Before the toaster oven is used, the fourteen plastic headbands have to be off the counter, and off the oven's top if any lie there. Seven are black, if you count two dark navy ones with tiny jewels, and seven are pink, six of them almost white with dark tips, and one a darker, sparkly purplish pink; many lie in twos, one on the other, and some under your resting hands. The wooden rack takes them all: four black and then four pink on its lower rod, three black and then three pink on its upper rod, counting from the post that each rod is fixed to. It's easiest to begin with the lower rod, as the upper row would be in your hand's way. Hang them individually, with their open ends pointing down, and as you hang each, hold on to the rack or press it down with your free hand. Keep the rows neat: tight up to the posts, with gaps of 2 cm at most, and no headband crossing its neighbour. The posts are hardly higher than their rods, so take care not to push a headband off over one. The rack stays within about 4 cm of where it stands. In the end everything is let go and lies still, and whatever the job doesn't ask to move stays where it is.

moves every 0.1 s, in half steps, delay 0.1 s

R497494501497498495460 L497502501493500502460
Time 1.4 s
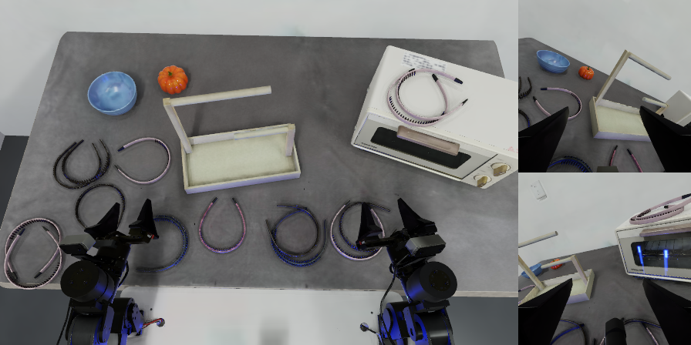C568 R566685308478511597593531518088 L436685308515516598587451494088

R494486500493494489460 L495504503486498504460
R485470506485486474469 L489508507470498509460
R478458509479478461488 L484512511456496513468
R466450525475466449500 L475522519437498517480
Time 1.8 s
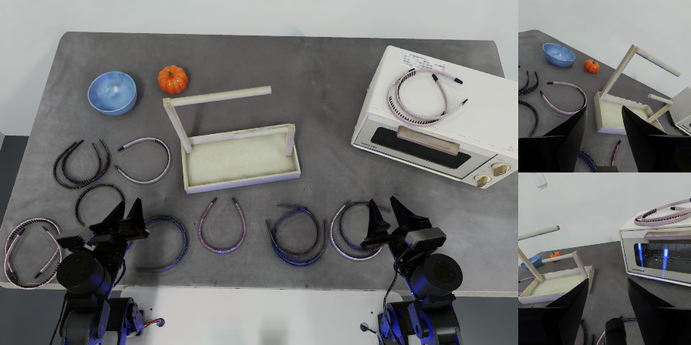C568 R564681309474519595595522522046 L434686309513529595588453502036

R461448535471458442500 L467534523425498517492
R453456552471448442500 L458550524420500518500
R452464562470442444500 L453560522418502519500
R447482577471434448500 L446564522418506519500
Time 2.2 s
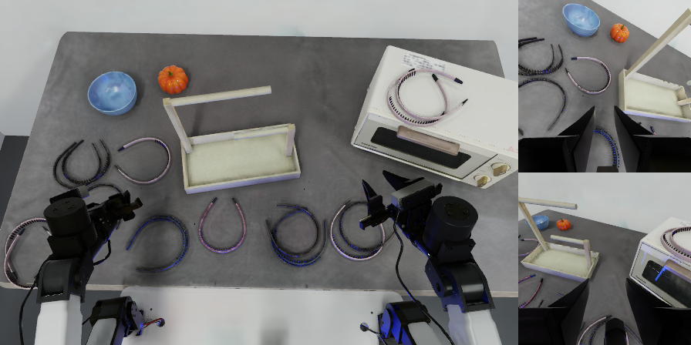C568 R557670318462547580589496545044 L427691314506571571592468524023

R447494583473430453500 L442562523418506517500
R443520589475426462500 L441560518419508515500
R442538590475424468500 L442558516417508515500
R442558586477424480500 L455568508437508511500
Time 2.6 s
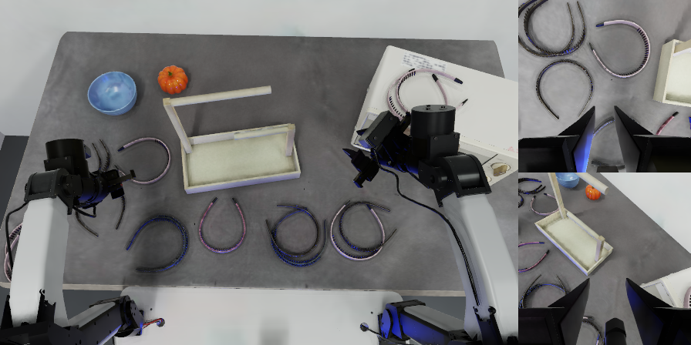C568 R547669337450571550559486580044 L416702320500597525594492532023

R442576578479426487500 L469580498458506507500
R445592564480428496500 L485564495478504503500
R448604554480430502500 L492546497491502501500
R457600534483442507500 L496524499
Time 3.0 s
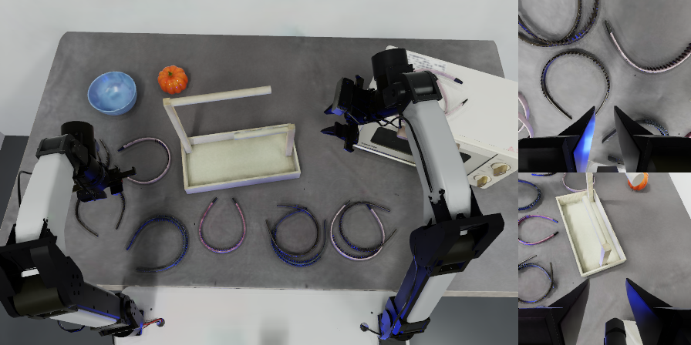C568 R537683354442580516517493598044 L411715321497600501595503530023

R463594517486452510500 L497510501
R473562506490466511500 L497504501
R481542500491478509500 L498504499
R490520492492490506500 L499504497
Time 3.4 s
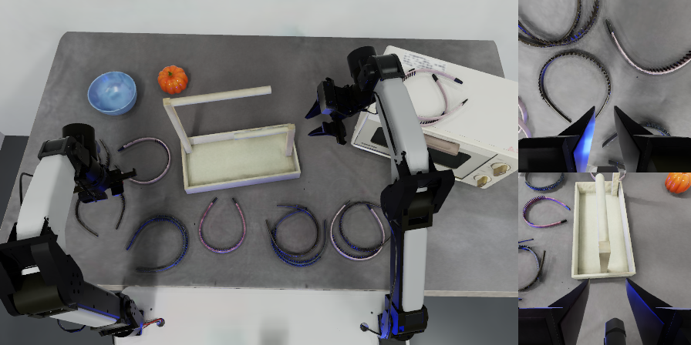C568 R531699359437578494490499600044 L411716321497600501595503530023

R494510492494496504500 L501504498
R496506494494498504500
R496504494494498504500
R496504494494500504500
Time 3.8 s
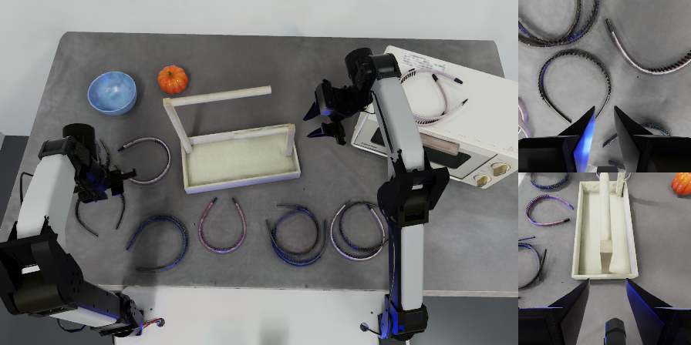C568 R531700359437577492487500599044 L411717321497600500595503530023

R497510495493500502500
R499508497
hold
hold
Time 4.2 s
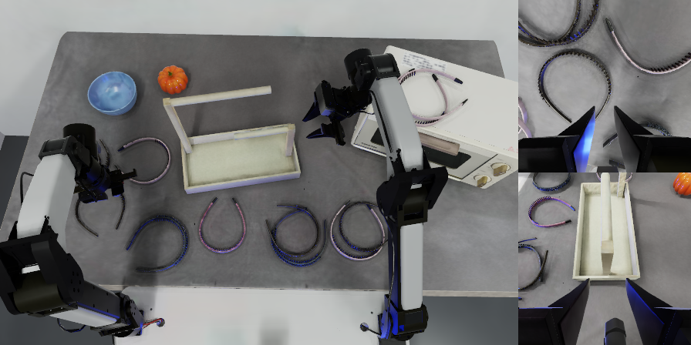C568 R530700359436576490487502599044 L411717321497600500595503530023

hold
hold
R492508499 L503510505
R482514498 L503518509499498497500
R463532498504500501500 L506542515499496496500
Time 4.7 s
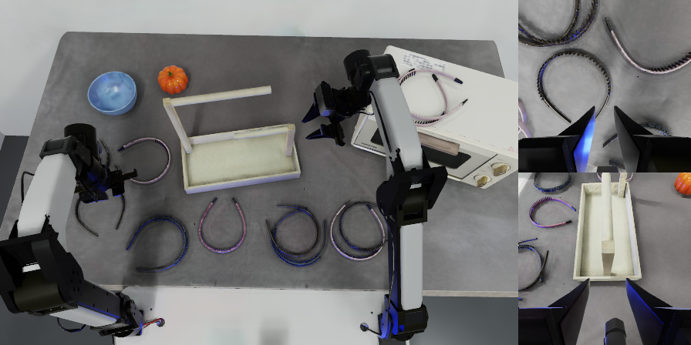C568 R530702358436576489487503599044 L411718321497600499596503529023

R448542497506502502500 L509560518500494494500
R455536502506502500500 L508558513502496494500
R467524504 L505548510503496497500
R486508504 L504532508
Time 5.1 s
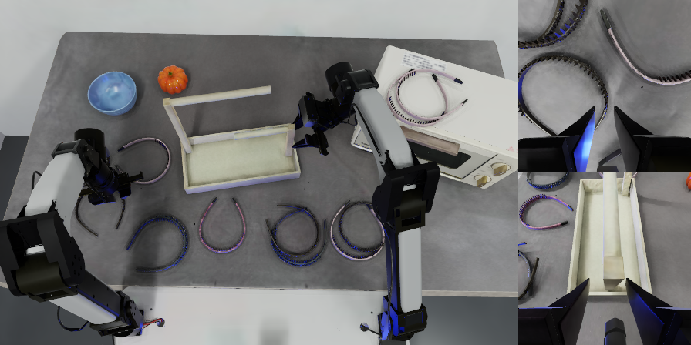C568 R522709357436576489486502599044 L412727322499600497595502530023

R498500506 L503524505
R501496504503502499460 L503512503503498499477
R501496503503502499460 L501506503503498499477
R501496503503502499470 L501502503501498498490
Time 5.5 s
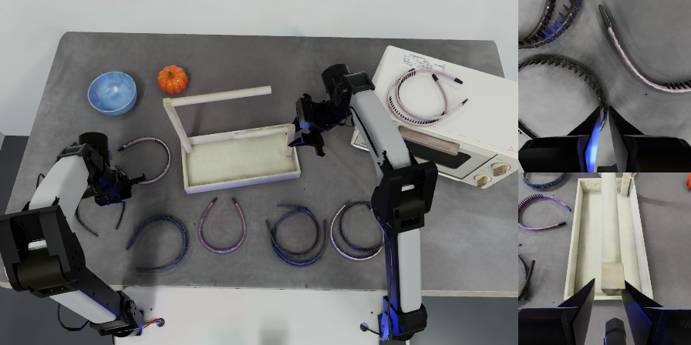C568 R520711357435576490486501599023 L412731323499600498595502531007

R501496503503502499486
R501496503501502498486
R501498503501502498486
L502494501
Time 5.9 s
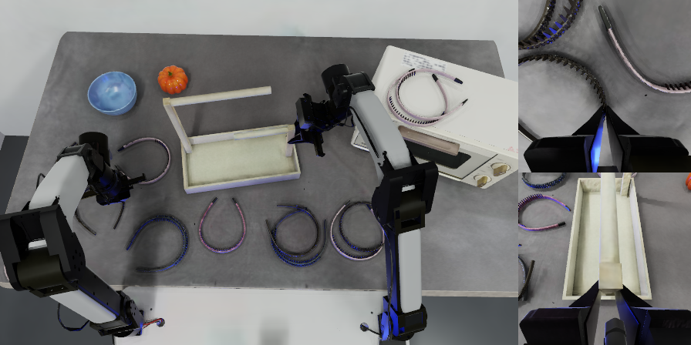C568 R520711357436576490486501599015 L412731323499600498595502531003

L502484501
L500462500
L500442500
L501436498
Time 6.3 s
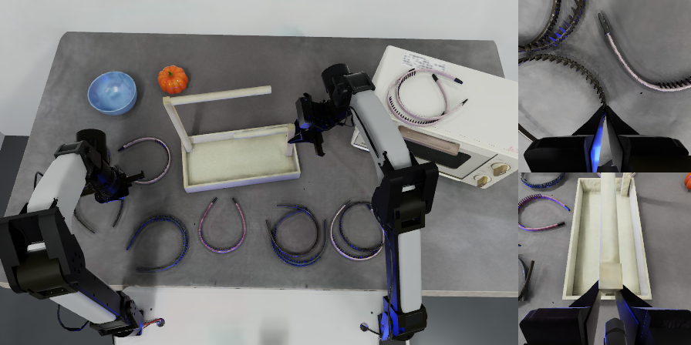C568 R520711357436576491487501599015 L412727324499600499595501532003

L500436494
L501452492
L501468492
L502484494
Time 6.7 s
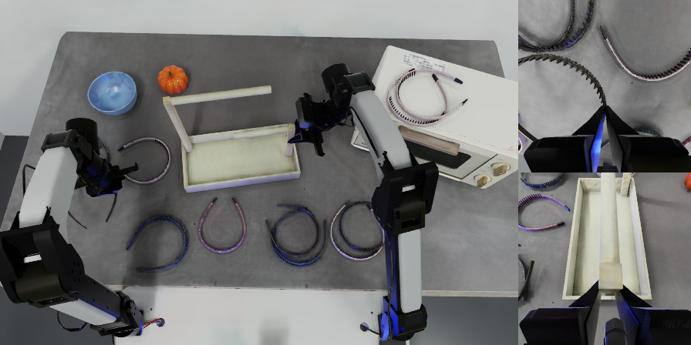C568 R520711357436576491487501599015 L412717324499600499595501532003

L501492496
L501496498
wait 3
L510494501505504497497
L522490505510508495497
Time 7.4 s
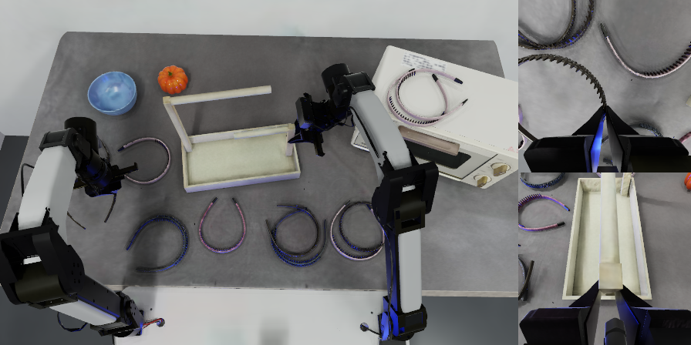C568 R520711357436576491487501599015 L412715323500600499595501532003

L551482511522518491497
L575476516532528487497
L603466520544540481497
L617460522552546477497
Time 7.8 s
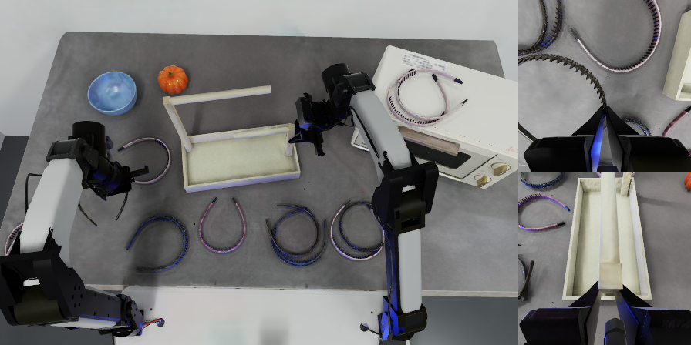C568 R520711357436576491487501599015 L421713324505599509597493523003

L625456525557550475497
L626454527557550475497
L627452523559550473497
L630450522560552472497
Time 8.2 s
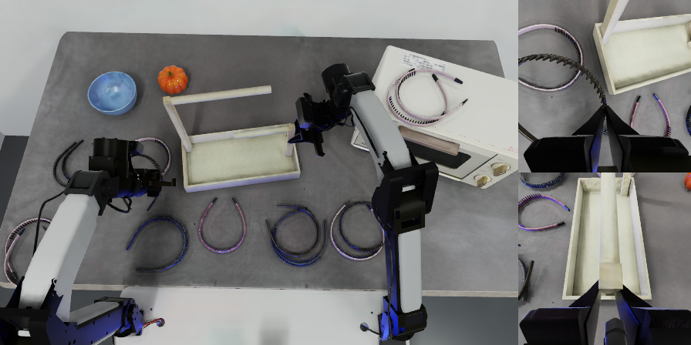C568 R521711357436576491487501599015 L446705326530587539595475483003

L626452525560550472497
L624456527558550471497
L615464528554548470497
L608470530552546471497
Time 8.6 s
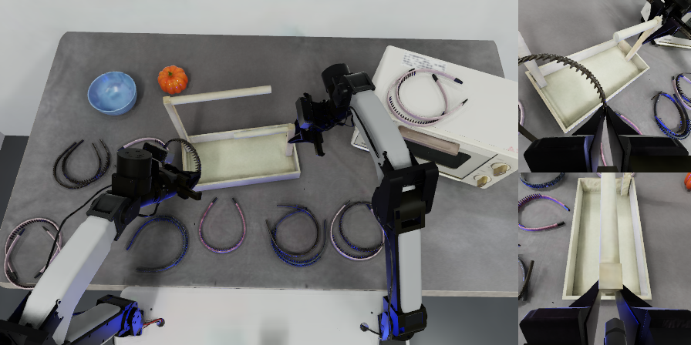C568 R521711357436576491487501599015 L469699329558564550579470446003

L602478530550544470497
L600484529550544470497
L594488527550542470497
L589492523548540470497
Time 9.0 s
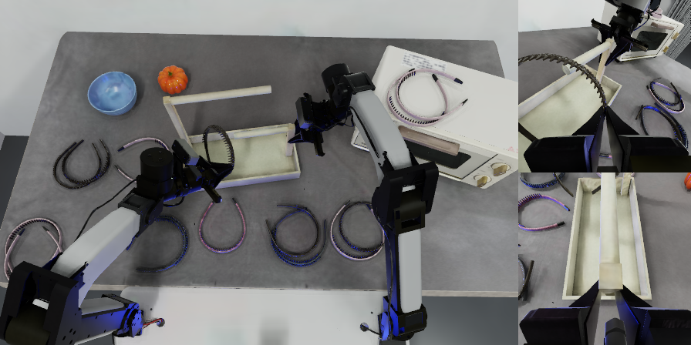C568 R521711357436576491487501599015 L488700334581539544556475421003

L589498523546542469497
L593500525546542469497
L585504522541538472497
L577510517535534476497
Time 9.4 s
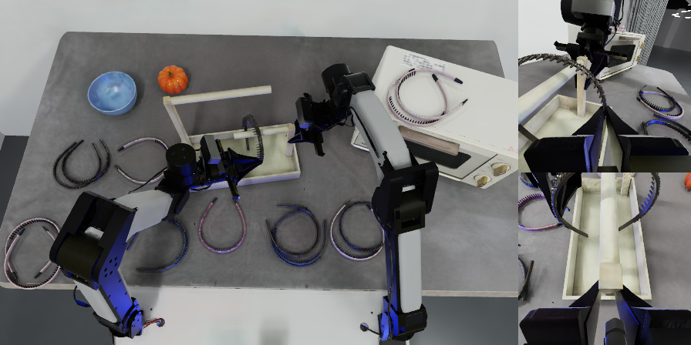C568 R521711357436576491487501599015 L503703339594517530533486407003

L554512508525526483497
L534512499516518489497
L514504496511510493497
L505500497505504497497
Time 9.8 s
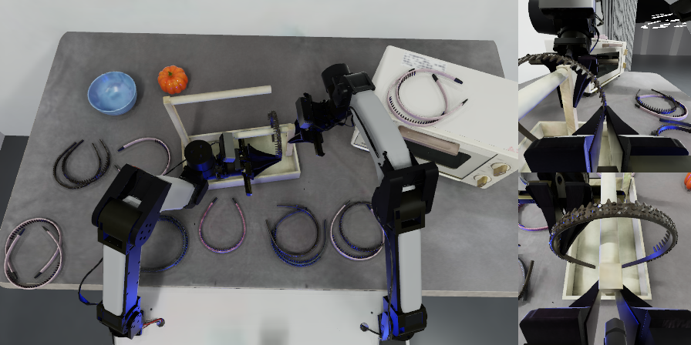C568 R521711357436576491487501599015 L514706342599503515515498401003

hold
hold
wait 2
L509508497
L519516494
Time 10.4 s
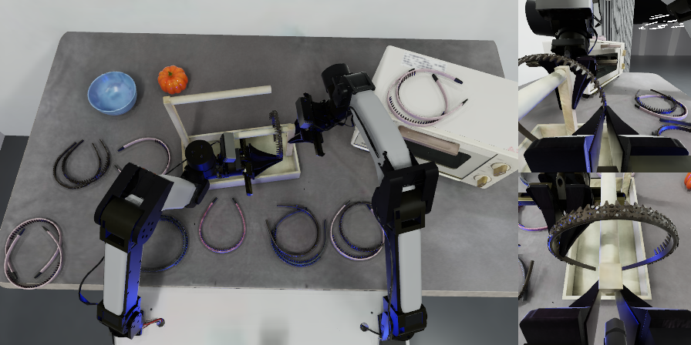C568 R521711357436576491487501599015 L515706342599501514514500401003

L523520493
L522520497
L514510503503498499514
L505504504503498499512
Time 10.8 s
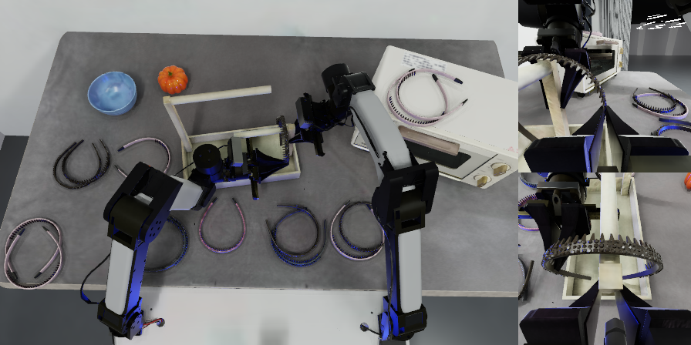C568 R521711357436576491487501599015 L519709340599501512512500401004

L499500504501498498509
L499502504
L499504504
L499504504
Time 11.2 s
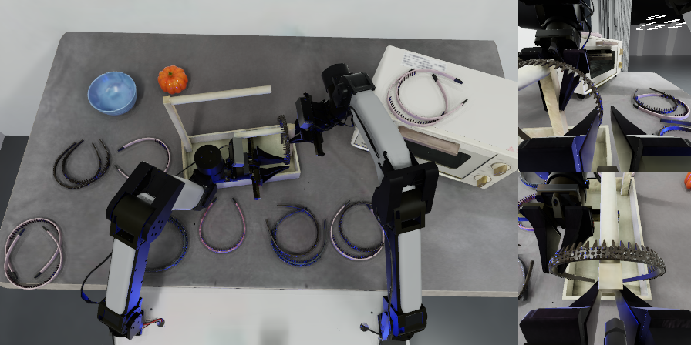C568 R521711357436576491487501599015 L520709340599500512512501401014

L487504502
L477502501
L449500496499498502500
L430494487499498504500
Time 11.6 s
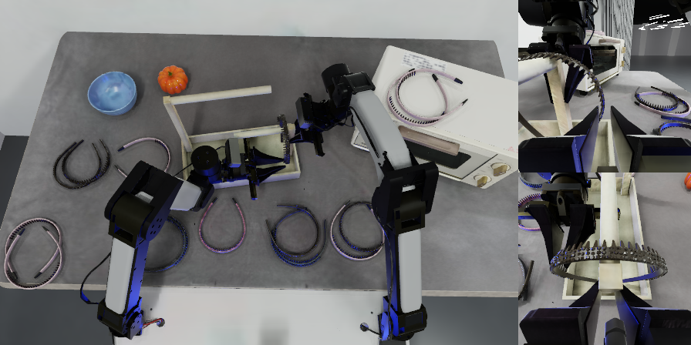C568 R521711357436576491487501599015 L518710341599501514514500401014

L428490476495494515500
L431494466489490526500
L442506451484492535500
L444522446483490539500
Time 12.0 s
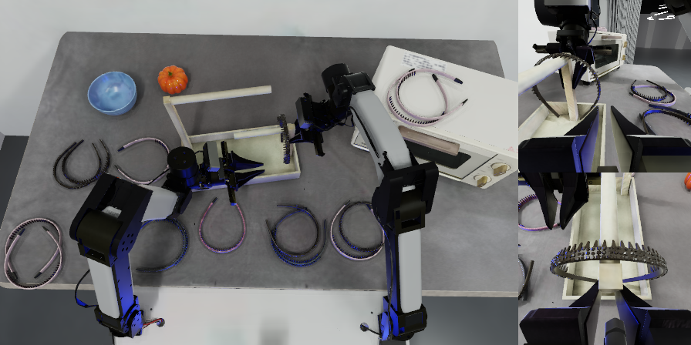C568 R521711357436576491487501599015 L503708336597512519519496402014

L446526442482488540508
L446524442482488542508
L443518443483488545505
L439514442483488545500
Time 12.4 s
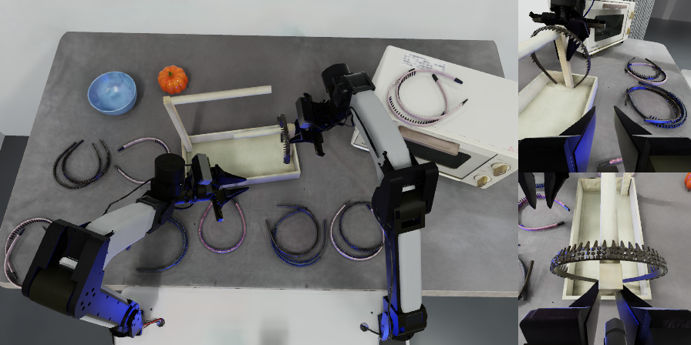C568 R521711357436576491487501599015 L493710325589538524529492405021

L432512437482488549500
L428512432481488551500
L420508425479490556500
L415504421478490560500
